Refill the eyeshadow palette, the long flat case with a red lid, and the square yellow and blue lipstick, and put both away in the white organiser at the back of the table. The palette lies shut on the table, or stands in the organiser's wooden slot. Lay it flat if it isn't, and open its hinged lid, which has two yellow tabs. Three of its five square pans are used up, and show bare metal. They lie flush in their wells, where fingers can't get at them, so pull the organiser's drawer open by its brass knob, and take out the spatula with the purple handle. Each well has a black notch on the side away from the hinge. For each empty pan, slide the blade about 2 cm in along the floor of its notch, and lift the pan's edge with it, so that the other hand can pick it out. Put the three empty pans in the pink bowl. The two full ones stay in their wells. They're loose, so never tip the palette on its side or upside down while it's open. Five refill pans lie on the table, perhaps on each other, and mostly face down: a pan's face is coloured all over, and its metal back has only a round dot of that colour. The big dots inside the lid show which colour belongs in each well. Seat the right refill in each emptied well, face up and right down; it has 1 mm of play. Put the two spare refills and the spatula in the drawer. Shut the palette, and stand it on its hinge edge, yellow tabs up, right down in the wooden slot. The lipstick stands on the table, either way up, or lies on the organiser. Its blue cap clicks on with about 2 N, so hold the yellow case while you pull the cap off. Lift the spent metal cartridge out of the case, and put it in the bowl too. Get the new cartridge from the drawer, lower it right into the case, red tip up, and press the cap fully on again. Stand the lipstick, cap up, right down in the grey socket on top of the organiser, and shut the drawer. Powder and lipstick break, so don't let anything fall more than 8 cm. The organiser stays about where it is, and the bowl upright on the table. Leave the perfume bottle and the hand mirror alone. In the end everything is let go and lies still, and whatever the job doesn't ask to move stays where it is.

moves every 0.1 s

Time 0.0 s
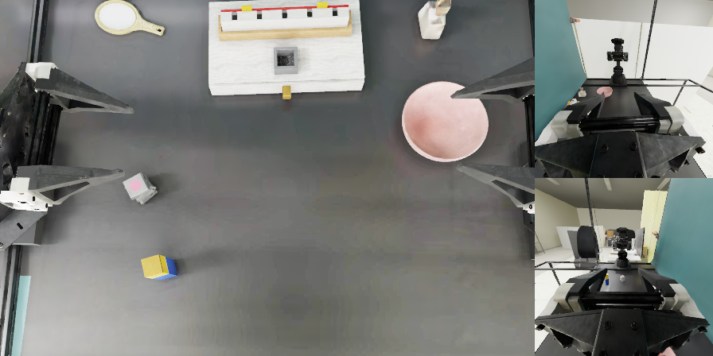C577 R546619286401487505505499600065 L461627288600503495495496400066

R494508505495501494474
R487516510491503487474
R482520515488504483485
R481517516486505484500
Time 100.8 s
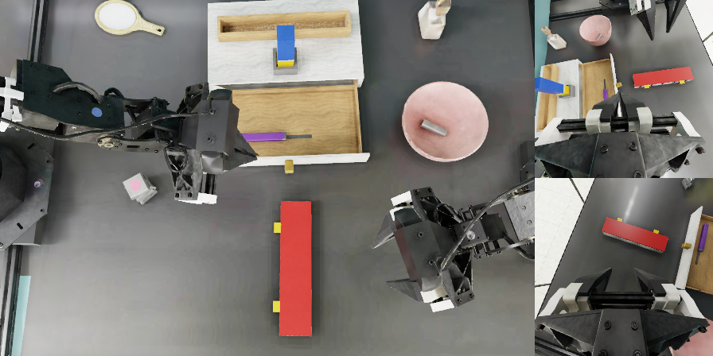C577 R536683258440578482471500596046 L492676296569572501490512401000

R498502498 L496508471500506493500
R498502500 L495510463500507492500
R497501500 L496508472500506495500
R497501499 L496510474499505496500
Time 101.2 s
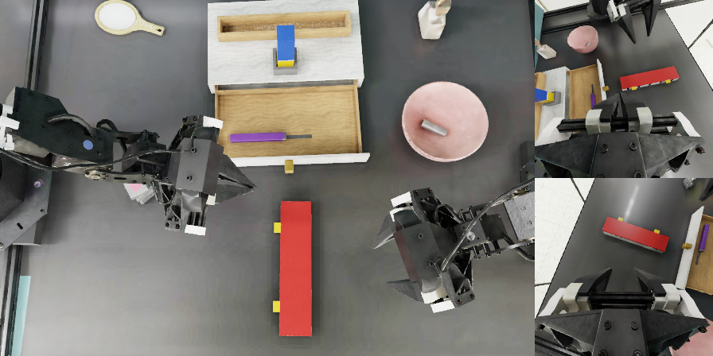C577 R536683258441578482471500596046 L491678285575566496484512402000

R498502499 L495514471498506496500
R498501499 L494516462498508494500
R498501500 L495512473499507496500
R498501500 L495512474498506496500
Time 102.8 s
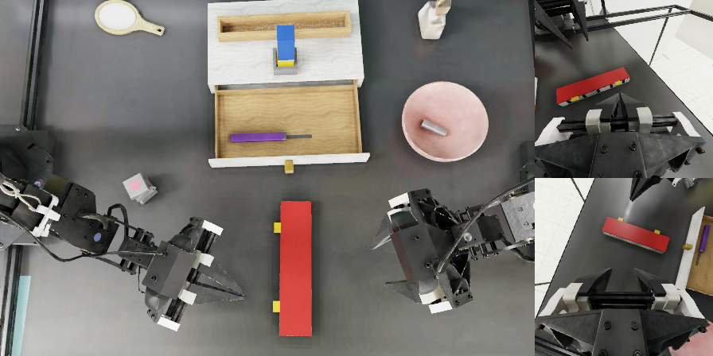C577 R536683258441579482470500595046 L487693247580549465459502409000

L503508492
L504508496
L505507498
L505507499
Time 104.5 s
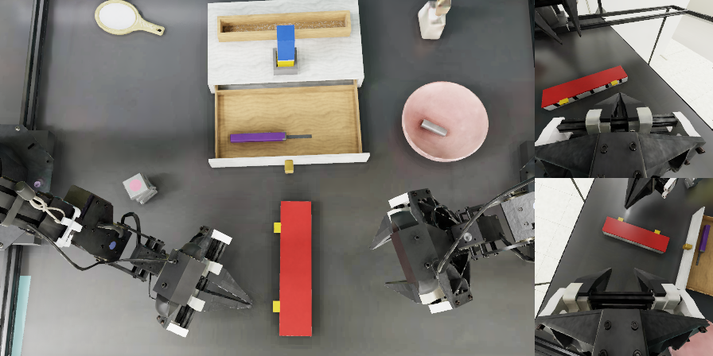C577 R536683258441579482470500595046 L489698245580547463458501409000

L510508502500497500500
L509506502
L506503501
L505503500
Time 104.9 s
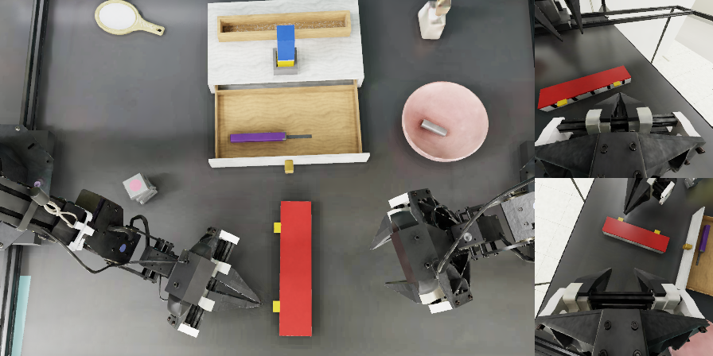C577 R536683258441579482470500595046 L492700245581547465460500408000

L506504501500499501500
L507505501
L507505502
L505503501
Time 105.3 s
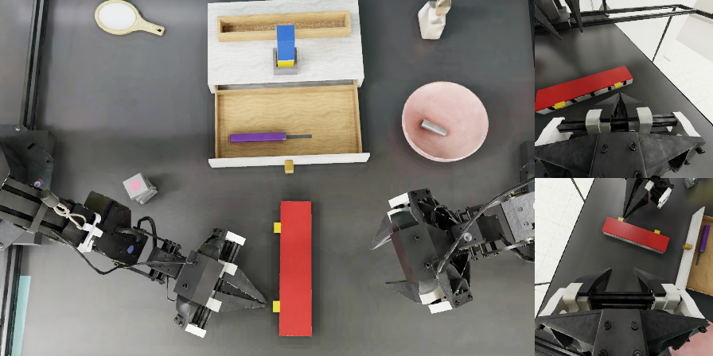C577 R536683258441579482470500595046 L494702245581548465461500408000

L503501501
hold
hold
hold
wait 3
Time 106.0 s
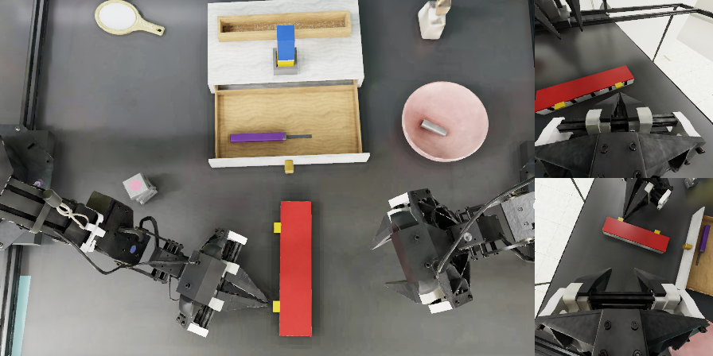C577 R536683258441579482470500595046 L495702245581548466461500408000

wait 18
L503499500
L506499500500499500500
L506500500
L507500500
L508501500
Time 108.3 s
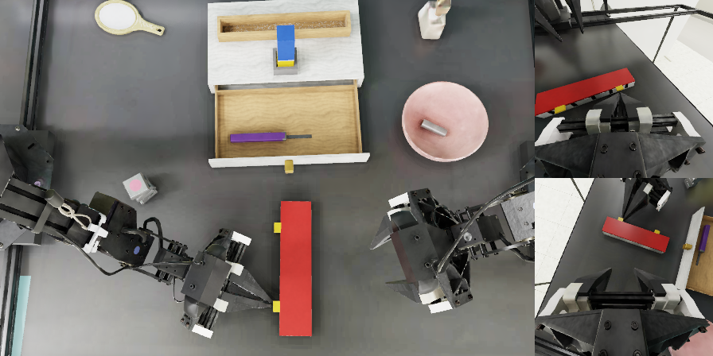C577 R535683258441579482470500595046 L497701245581548466461500408000

L507502501
L504502501
L501503501
L500503500
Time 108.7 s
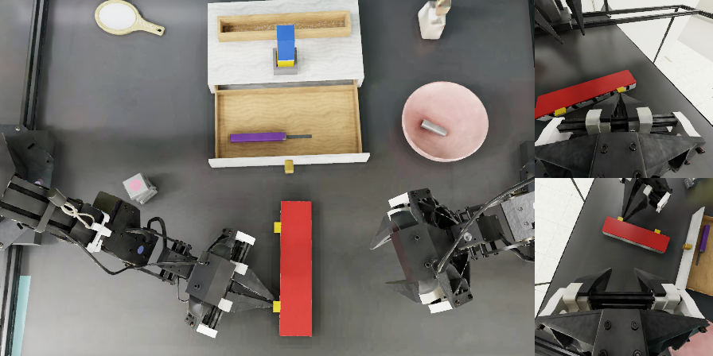C577 R535683258441579482470500595046 L498701245581548466462500408000

L500503500
L500503500
L500503501
hold
hold
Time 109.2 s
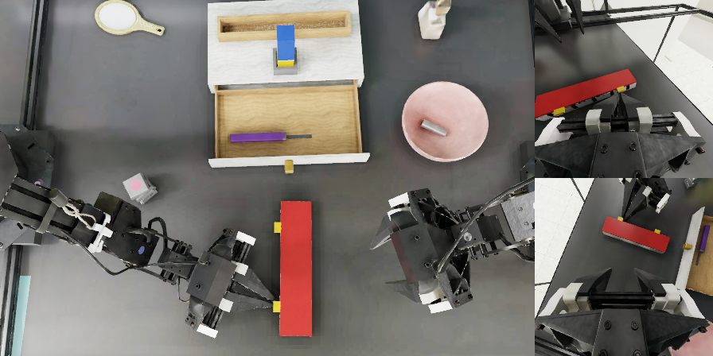C577 R535683258441579482470500595046 L498702245581548466462500408000

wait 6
L500491499
L499483500
L502474499500499499500
L505470499
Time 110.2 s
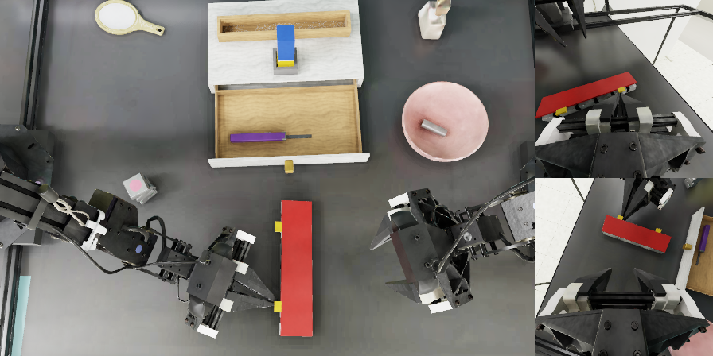C577 R535683258441579482470500595046 L499698246581549467463499407000

L509473499
L514475498500500499500
L519477499501500498500
L521480499503500497500
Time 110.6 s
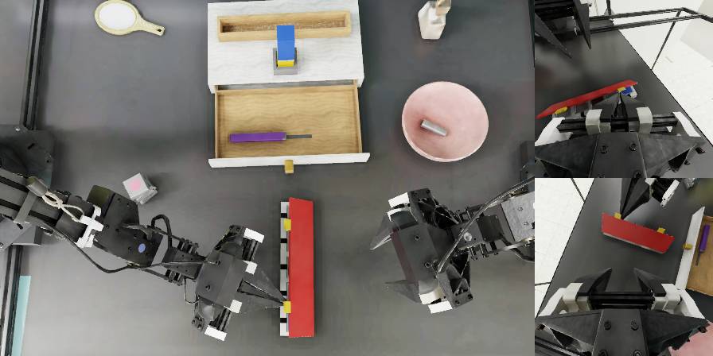C577 R535683258441579482470500595046 L503693245581550468463500407000

L523483499504501496500
L524485499505502495500
L524492499506502496500
L524499500507502497500
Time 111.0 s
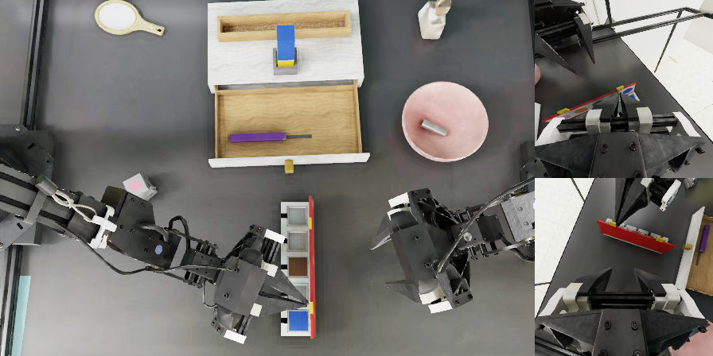C577 R535683258441579482470500595046 L510689245582548470461508408000

L516501500505502498500
L514501499504502498500
L514501498504502498500
L514501498505502498500
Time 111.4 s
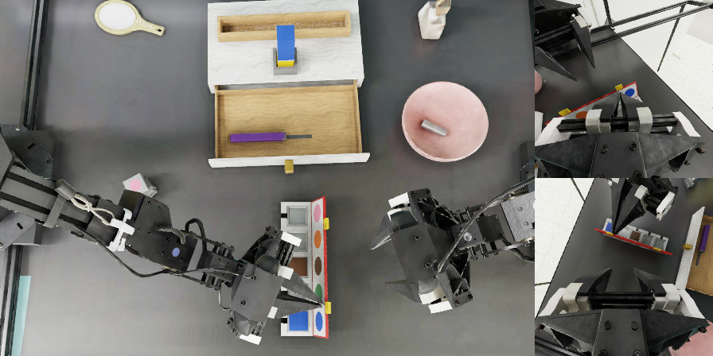C577 R535683258441579482470500595046 L515690245583548470460513409000

L511500497504501498500
L509501498503501499500
L508502497
L508503497502501499500
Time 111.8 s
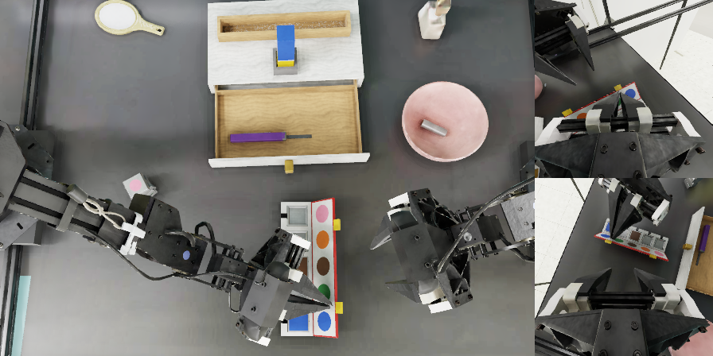C577 R535683258441579482470500595046 L518692244583548471459517410000

L508503497502501498500
L506501498
L504498498
L503496498
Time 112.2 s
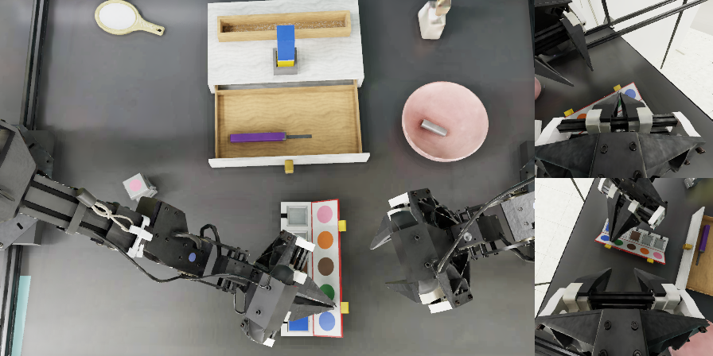C577 R535683258441579482470500595046 L520693244583548471459518411000

L502497499
L501498498
L501497499
L501498499
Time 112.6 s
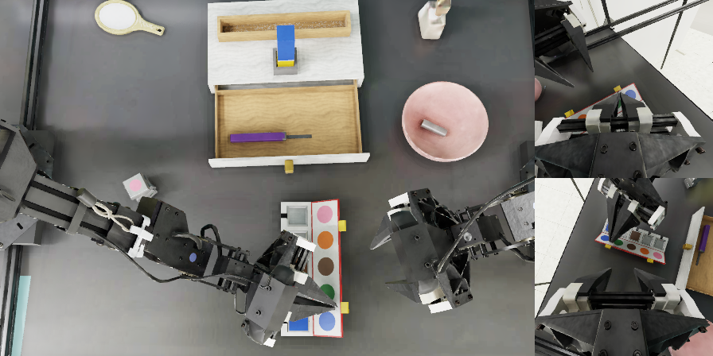C577 R535683258441579482470500595046 L520693244583548471459518411000

L501498499
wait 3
L490485499
L480470499501501501500
L475468508501499503536
L474475516502498505536
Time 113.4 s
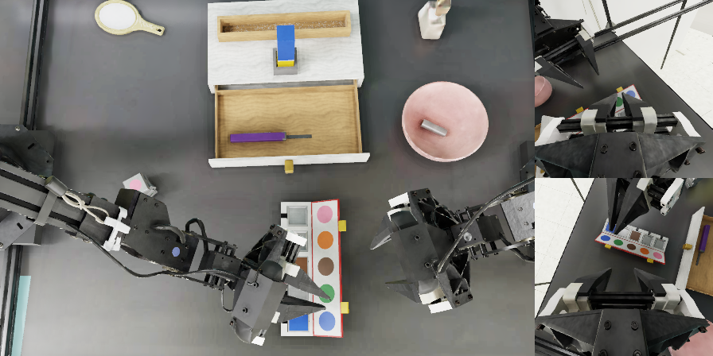C577 R535683258441579482470500595046 L515685246583549473459519411019

L476489527502495508526
L478498536502493510507
L479503543502492510500
L484503533502494508500
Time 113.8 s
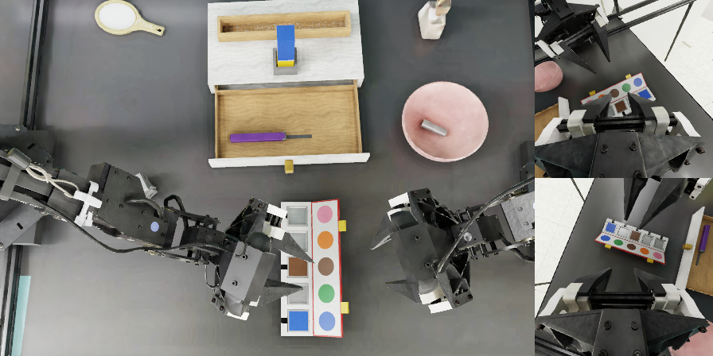C577 R535683258441579482470500595046 L509684257579558480464518409035

L484503531502494508500
L482503533501494509500
L479503540501492510500
L484503532500494508500
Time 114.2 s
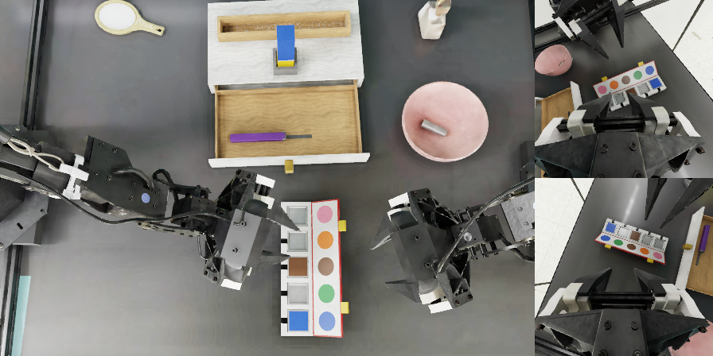C577 R535683258441579482470500595046 L505685268574565487468517407035

L483504530500493508500
L481505532500493509500
L479504539500491510500
L483504530500492508500
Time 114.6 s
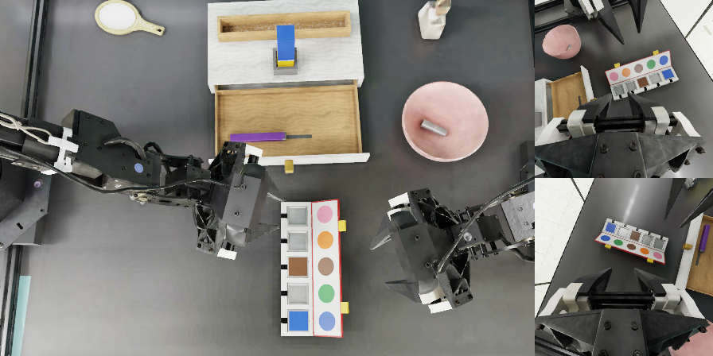C577 R535683258441579482470500595046 L500685279569572492475514404035

L482504530499492508500
L480505532499492509500
L477507539499491511500
L482506530499492508500
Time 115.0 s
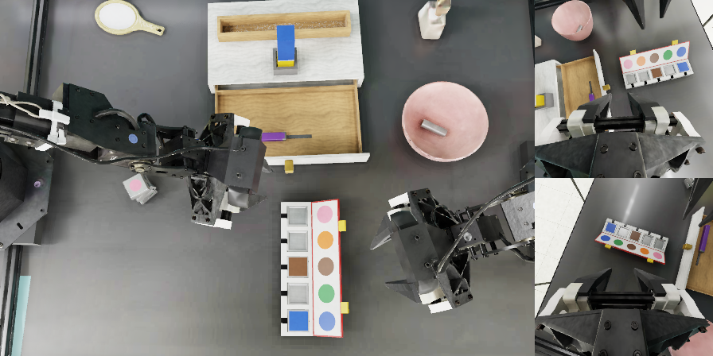C577 R535683258441579482470500595046 L496686290563578498483511402035

L482505529498492508500
L480505531497492508500
L478505537496490509500
L482505529496491507500
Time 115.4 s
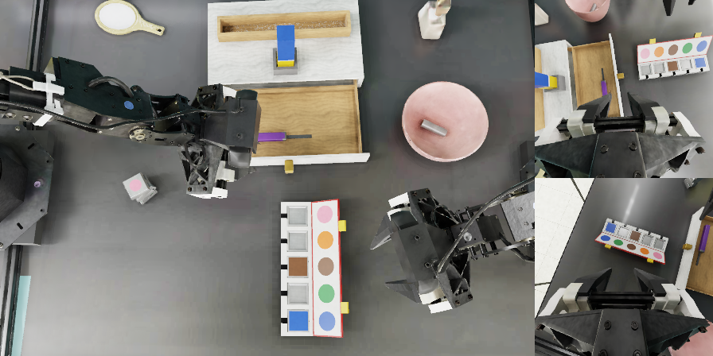C577 R535683258441579482470500595046 L491687301556583501492507401035

L485506524496493507500
L488506520496494506500
L489506520496494505500
L492505518497494504500
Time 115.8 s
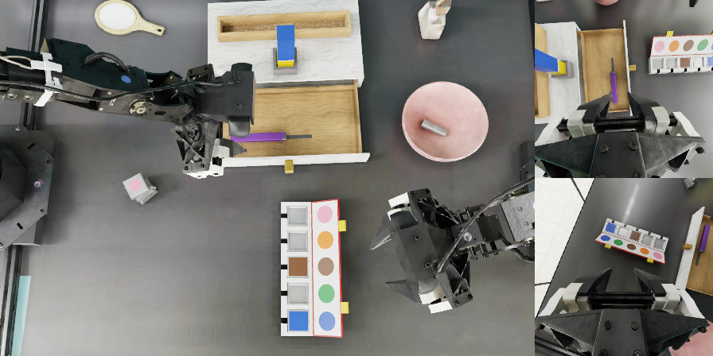C577 R535683258441579482470500595046 L487689308551586502498503400035

L494505514498495504500
L495505510498497504500
L497507507498498503500
L499510505499498502500
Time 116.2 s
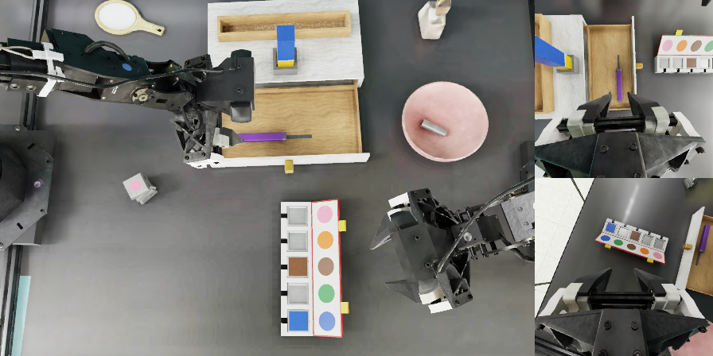C577 R535683258441579482470500595046 L486690312549587502501502400035

L500511504
L501512503499499502500
L501511503
L500508503
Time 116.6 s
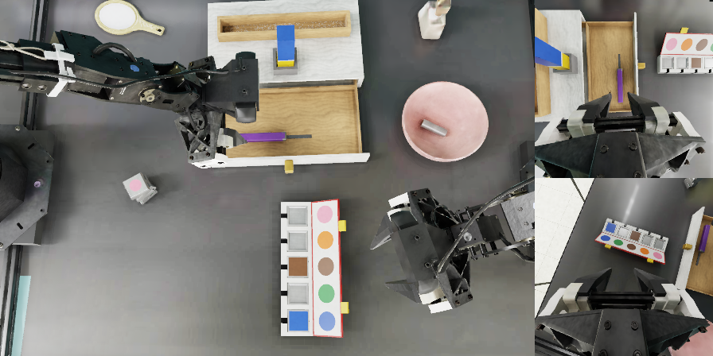C577 R535683258441579482470500595046 L487692312548588502502501400035

L499505503
L499504501
L498504501
L498504501
L498504501
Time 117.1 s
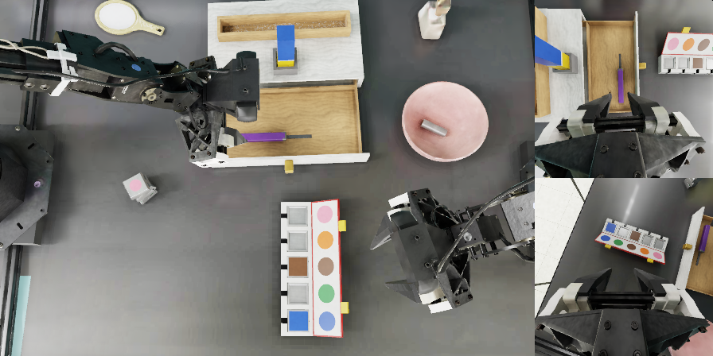C577 R535683258441579482470500595046 L487693313548588502502501400035

L499502501
hold
hold
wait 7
L503506499
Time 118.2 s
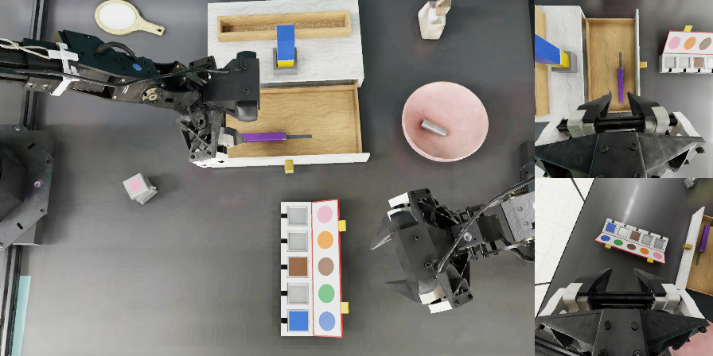C577 R535683258441579482470500595046 L487694313547588502503501400035

L505510498
L507511498
L507509498
L505505497
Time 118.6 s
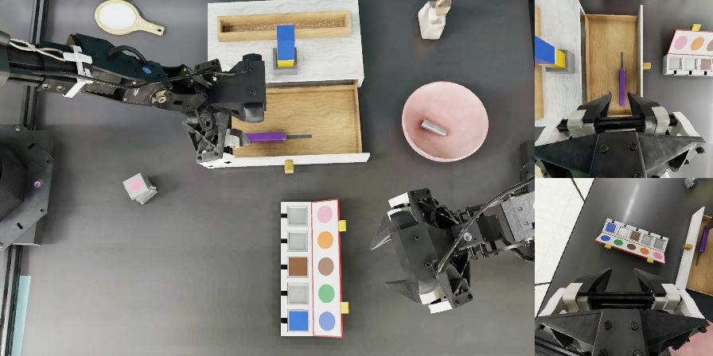C577 R535683258441579482470500595046 L488697313546589502504500400035

L504504497
L504505496
L506506496
L505507495
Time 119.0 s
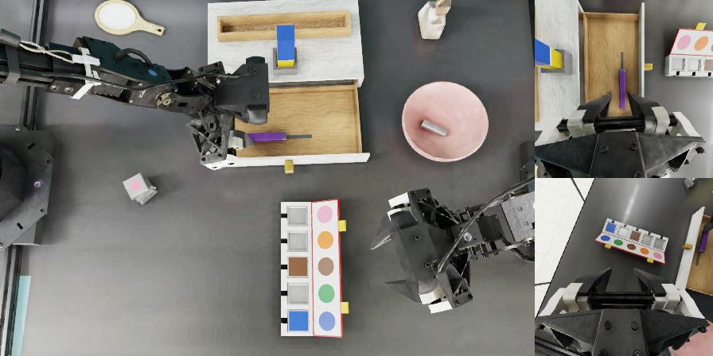C577 R535683258441579482470500595046 L489699313547588502504500400035

L504505496
L503502497
L502500496
L502499496
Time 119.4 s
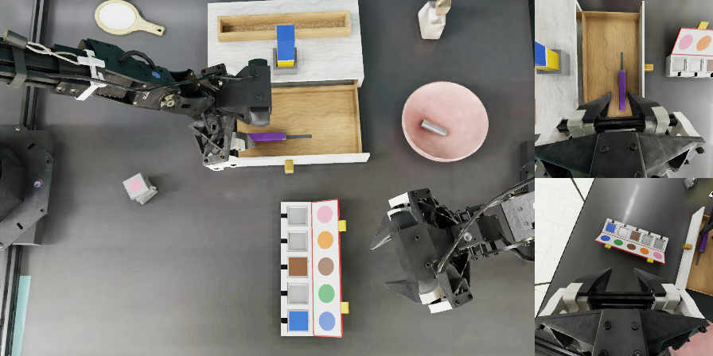C577 R535683258441579482470500595046 L490700313547588502504500400035

L503498497
L502499497
L501499497
hold
L500500499500500500471
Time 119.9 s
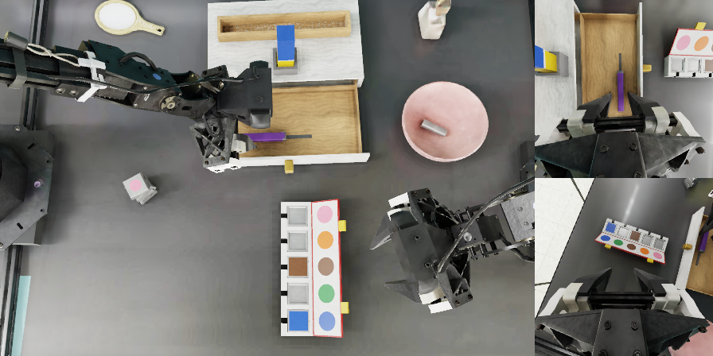C577 R535683258441579482470500595046 L490700312547588502503500400030

L500500499500500500471
L500500500500500500483
L500500500500500500494
L500500500500500500494
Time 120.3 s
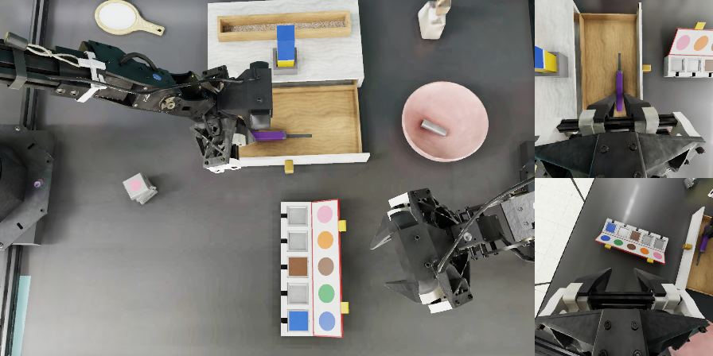C577 R535683258441579482470500595046 L490700312547588502503501400013

L500500500500500500494
hold
R489502510500505499500 L500488500
R477502520501509498500 L500476501
R468501528501513497500 L500465501
R476499521500509498500 L502471502
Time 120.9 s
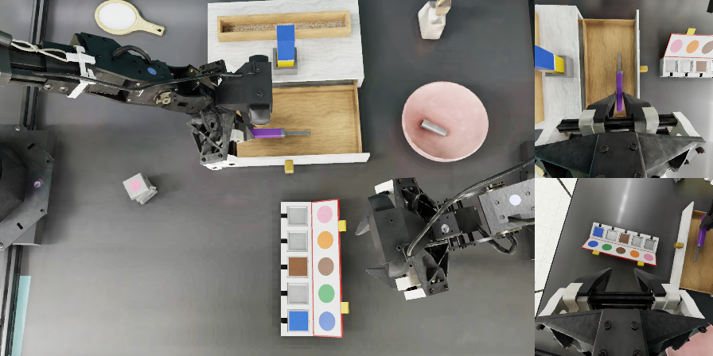C577 R529685264442581488480500598046 L490694312546589501503500400013

R476499520500508498500 L499475498
R472499522500510497500 L497476494501500498490
R467500527500512496500 L496473492501501497490
R476499521500509498500 L496480493501502498490
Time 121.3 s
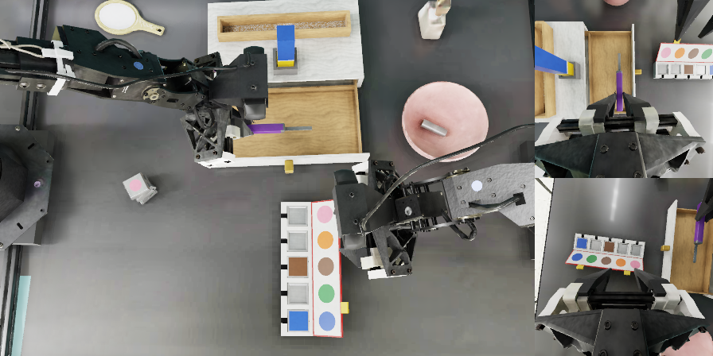C577 R521686272445583495491501600046 L490686311548588502502501400013

R475502519500507499500 L488490484500502499490
R470506519500507498500 L480495476500503499490
R471507519500507498500 L480496473501504498490
R478507513500505499500 L478500471501505499490
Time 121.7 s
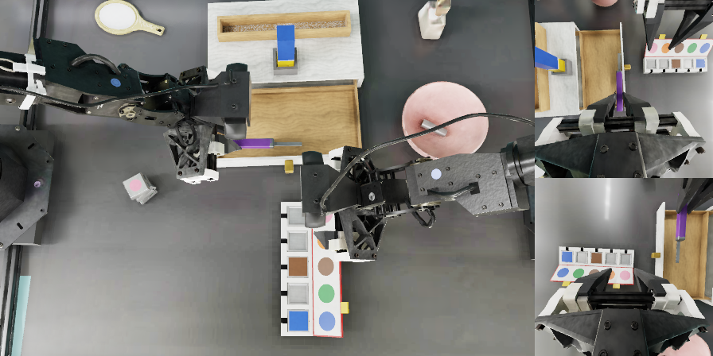C577 R513689278448585499499500600046 L485684303550587501499501400013

R484508506 L476505470500506500490
R486509502 L474508468500506501490
R490504502 L474512468500506502490
R493499502 L475514469500507503490
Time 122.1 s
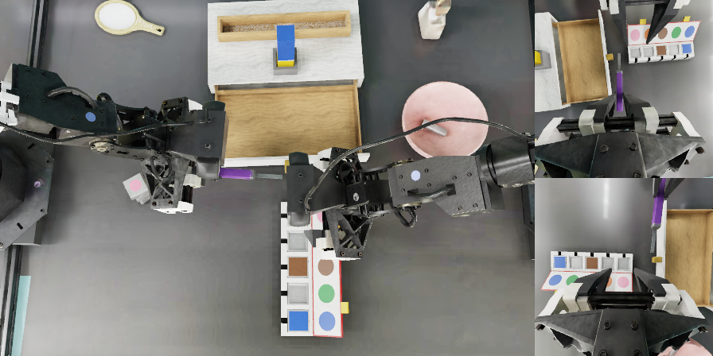C577 R510693278449586499499500600046 L477687292549587497492501400013

R495495502 L476515472500507503490
R496494502 L482511482500504502490
R496494502 L489514488500503503490
R496494502 L493516491500502503490
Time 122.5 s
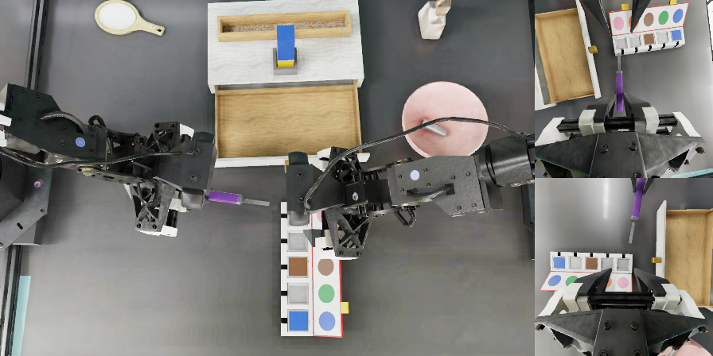C577 R510693279448586500500500600046 L473690285547588494486501401013

R496495502 L494519492500502504490
R497495500 L493518492500502504490
R499497500 L495516495500501503490
R500497500 L498513498
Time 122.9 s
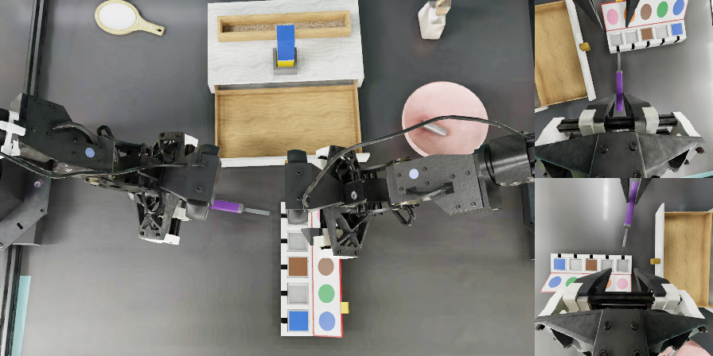C577 R509692279448585500500500600046 L473694283545589493484501401013

R499497500 L500513500
R500498500 L501512500
R499498500 L503510499
R499498500 L504508499
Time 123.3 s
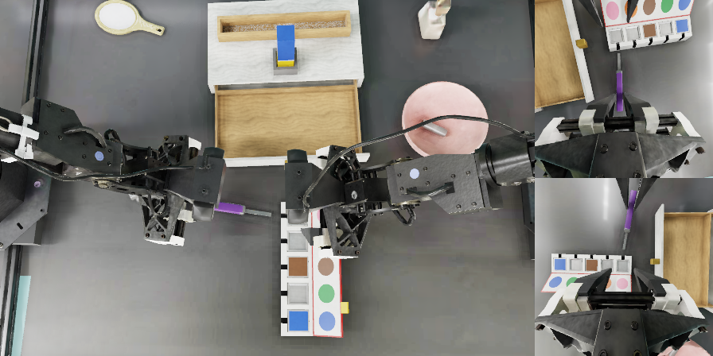C577 R509692279447585500500500600046 L474698283544589493485500401013

L503505500
L501503500
L500503500
hold
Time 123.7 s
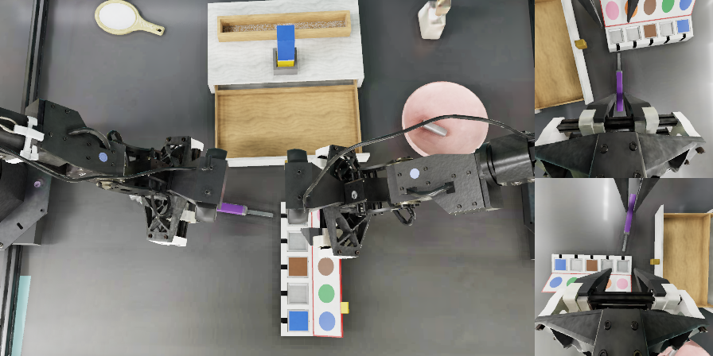C577 R509692279447585500500500600046 L474698283544589493485500401013

hold
hold
hold
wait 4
L503500499500501502490
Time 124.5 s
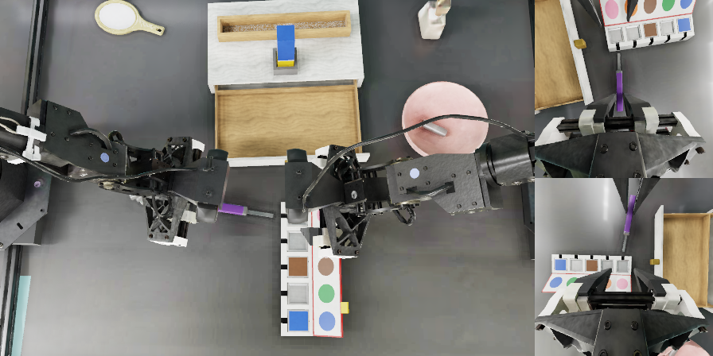C577 R509692279447585500500500600046 L475699283544590493484500401013

L506501499
L509501498501500502490
L509502498501499503490
L507500499
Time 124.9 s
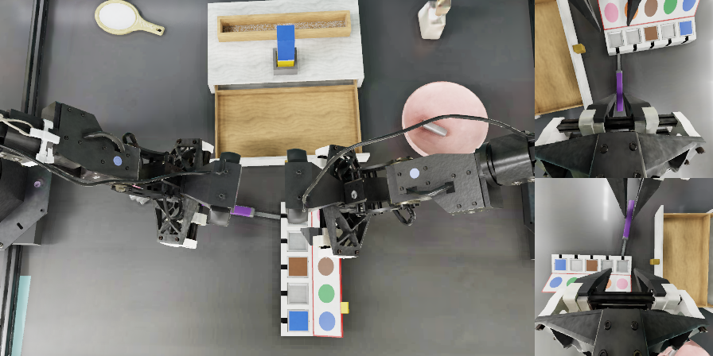C577 R509692279447585500500500600046 L477699282541591494484501401013

L503500499
hold
hold
L501499500
hold
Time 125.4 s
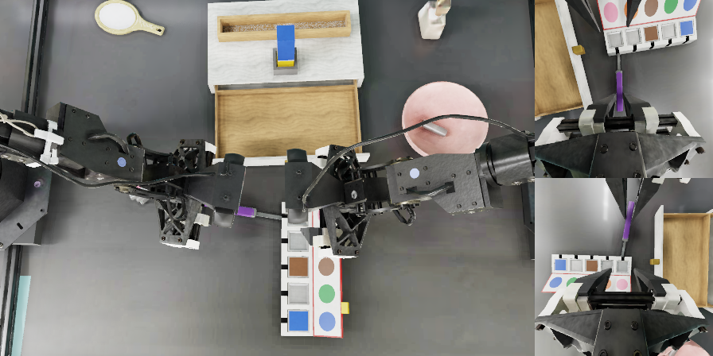C577 R509692279447585500500500600046 L478699282541591494484501401013

L501500501
L502500503
L502500504
L502500505
